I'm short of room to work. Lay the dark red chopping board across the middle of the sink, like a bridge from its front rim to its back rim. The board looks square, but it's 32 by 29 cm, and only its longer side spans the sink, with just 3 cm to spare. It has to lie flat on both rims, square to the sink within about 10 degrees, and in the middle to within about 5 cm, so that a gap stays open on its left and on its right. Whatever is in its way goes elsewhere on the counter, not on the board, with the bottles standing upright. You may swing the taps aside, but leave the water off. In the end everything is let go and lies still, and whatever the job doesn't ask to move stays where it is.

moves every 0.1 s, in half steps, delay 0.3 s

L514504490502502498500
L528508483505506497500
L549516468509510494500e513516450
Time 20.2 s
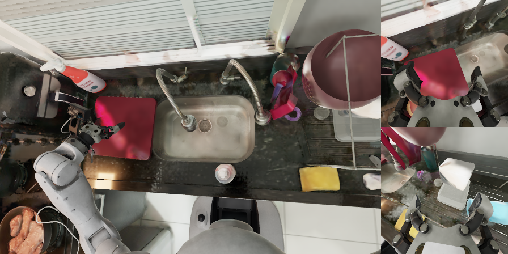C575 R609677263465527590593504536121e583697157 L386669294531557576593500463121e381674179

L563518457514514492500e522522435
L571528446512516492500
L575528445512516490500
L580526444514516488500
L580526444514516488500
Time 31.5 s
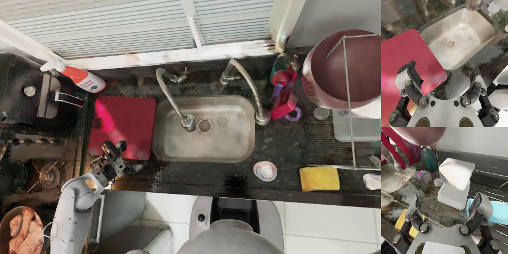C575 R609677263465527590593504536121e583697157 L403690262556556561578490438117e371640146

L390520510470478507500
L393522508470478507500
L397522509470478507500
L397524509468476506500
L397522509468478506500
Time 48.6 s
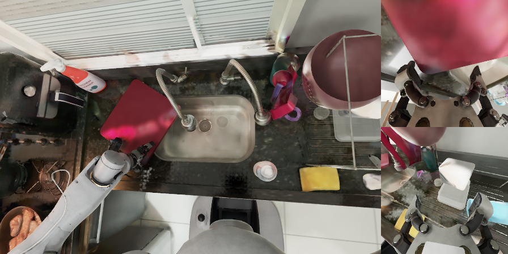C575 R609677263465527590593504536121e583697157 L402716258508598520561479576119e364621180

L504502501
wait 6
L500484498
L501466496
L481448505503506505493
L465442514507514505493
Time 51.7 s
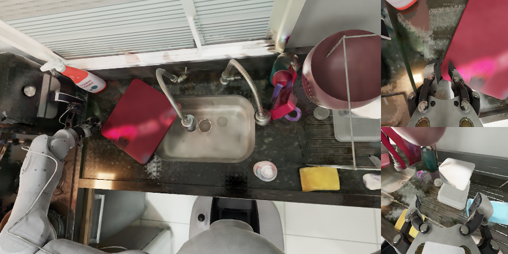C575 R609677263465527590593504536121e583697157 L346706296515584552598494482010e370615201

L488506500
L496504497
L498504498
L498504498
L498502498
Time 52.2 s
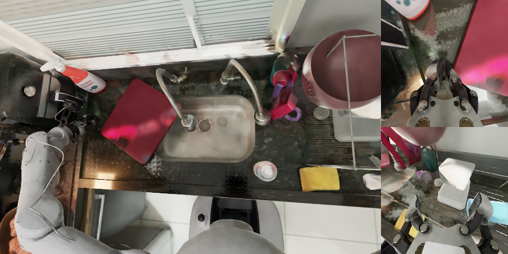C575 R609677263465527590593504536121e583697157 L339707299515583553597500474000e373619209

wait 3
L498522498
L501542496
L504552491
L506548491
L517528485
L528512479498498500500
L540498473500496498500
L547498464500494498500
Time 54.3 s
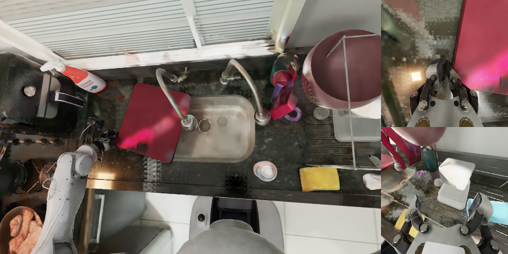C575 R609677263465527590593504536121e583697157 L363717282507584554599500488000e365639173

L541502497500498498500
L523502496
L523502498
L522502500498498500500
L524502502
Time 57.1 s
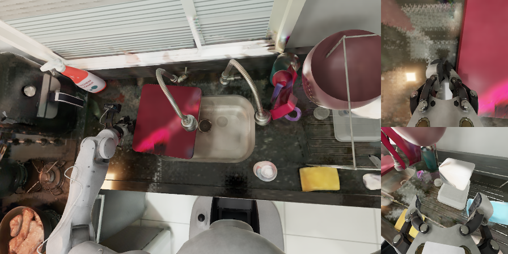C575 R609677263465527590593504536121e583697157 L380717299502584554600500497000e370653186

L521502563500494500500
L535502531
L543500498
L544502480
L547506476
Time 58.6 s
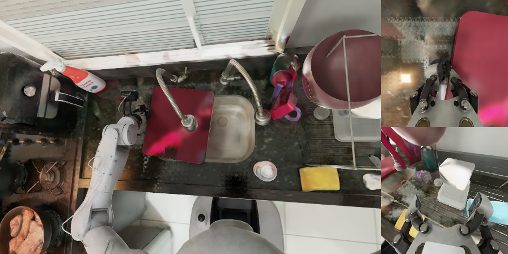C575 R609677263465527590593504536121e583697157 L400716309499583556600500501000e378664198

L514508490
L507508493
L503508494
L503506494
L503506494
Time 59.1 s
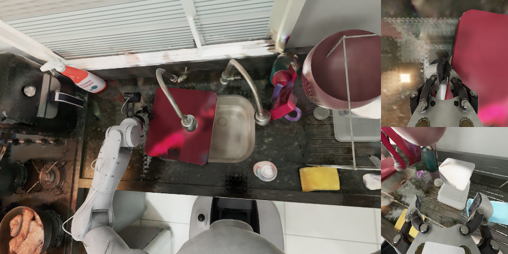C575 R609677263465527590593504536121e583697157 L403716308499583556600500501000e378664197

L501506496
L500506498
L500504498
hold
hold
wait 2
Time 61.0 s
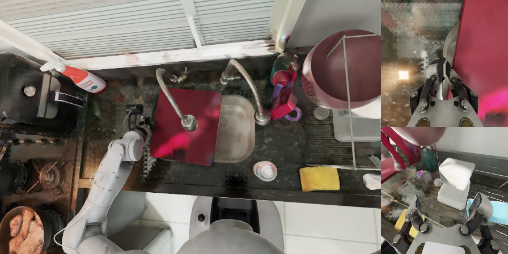C575 R609677263465527590593504536121e583697157 L406717295499584555600500502000e374661188

L517498497
L517496497
L515494497
L514496499
L508496501
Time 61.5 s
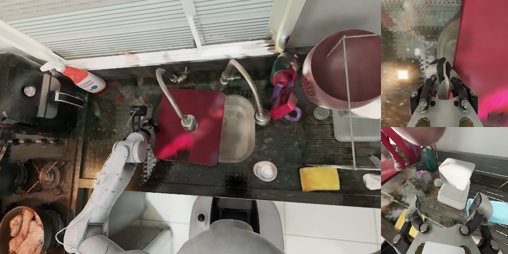C575 R609677263465527590593504536121e583697157 L409718294499584554600500502000e374662188

L504496501
L502494502
L502494502
L500496502
L499496504
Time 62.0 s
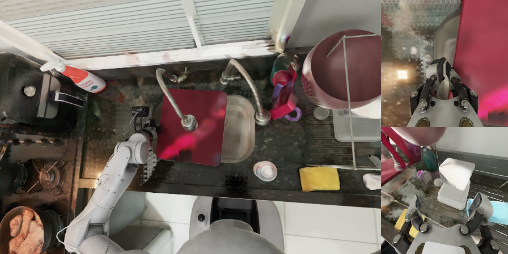C575 R609677263465527590593504536121e583697157 L412718293500584554600499501000e374663188

L499496504
L500496502
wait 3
L511498496
L524498490
L520500491
L522504490
L522504490
L525504488
L516504491
L514502492
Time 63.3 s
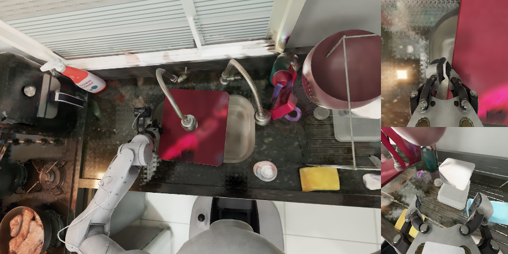C575 R609677263465527590593504536121e583697157 L415716292499583555600500502000e375663188

L516502491
L518504491
L518504491
L516504491
L509504494
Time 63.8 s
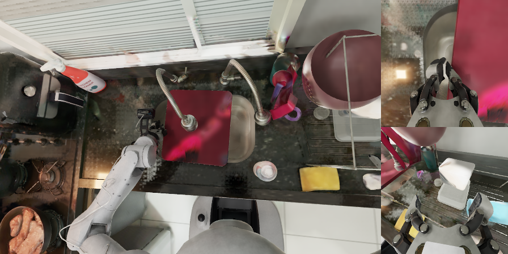C575 R609677263465527590593504536121e583697157 L419716290499583555600500502000e375664189

L505504497
L503504496
L503504496
L503504496
L503504496
L502502498
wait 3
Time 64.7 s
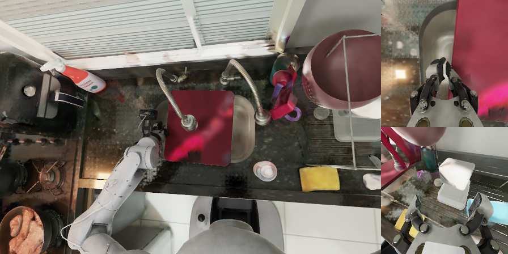C575 R609677263465527590593504536121e583697157 L421717289499583555600500502000e376664189

hold
L478484500502498500514
L456466498502498500508
L439440501502498502528
L439424499502500502522
L441414499504500503540
L442414495502498502540
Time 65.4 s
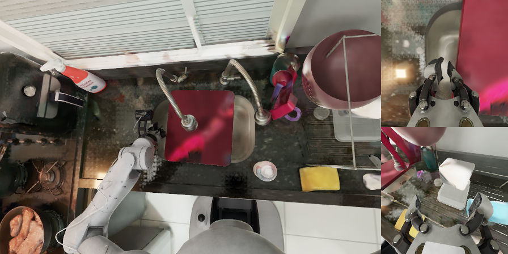C575 R609677263465527590593504536121e583697157 L416713288500584554600499502012e373661187

L444414496502498502540
L443414498504498503540
L464448499502500502539
L486482501502500502524
L496500499500498500509e502508498
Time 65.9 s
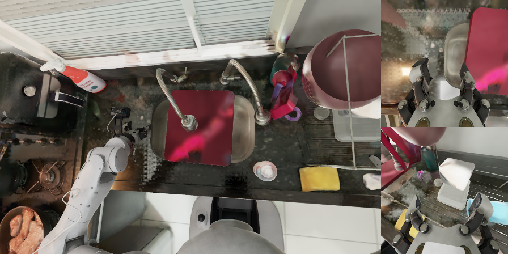C575 R609677263465527590593504536121e583697157 L403692287500584554600499502078e367647182

L496498501
L498496502
L497496504
hold
hold
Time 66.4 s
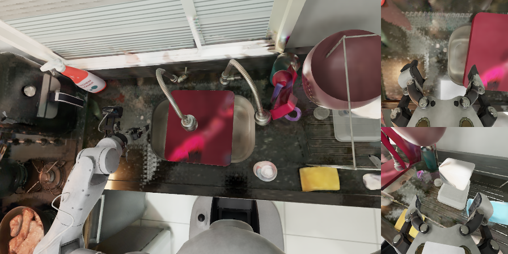C575 R609677263465527590593504536121e583697157 L400689286499584555600499502109e366644180

hold
hold
hold
hold
hold
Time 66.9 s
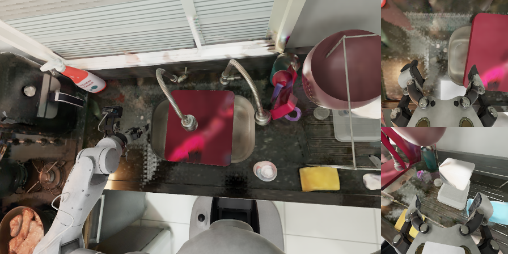C575 R609677263465527590593504536121e583697157 L400688286499584555600500502109e366644180

hold
hold
hold
hold
hold
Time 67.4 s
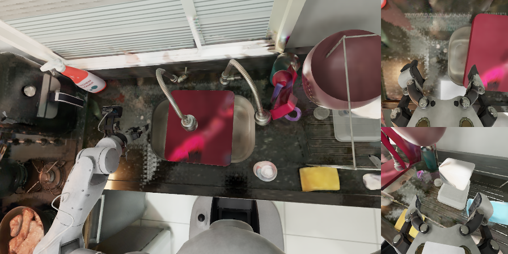C575 R609677263465527590593504536121e583697157 L400688286499584555600500502109e366644180

hold
hold
hold
hold
hold
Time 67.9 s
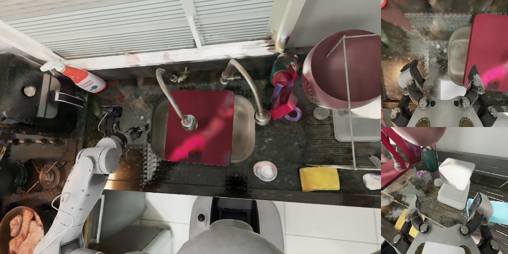C575 R609677263465527590593504536121e583697157 L400688286499583555600500502109e366644180

done
